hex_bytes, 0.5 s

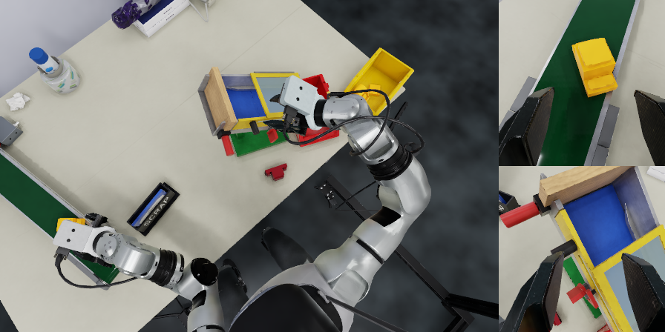R 46 569 269, -79 54 28, 28 -9 96, 45. L -382 713 41, -79 55 26, 31 0 95, 61. Camera 823, 0 96 26, 100 0 0

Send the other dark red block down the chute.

5F36B96F18D577F82A3F38008008008008008003F0
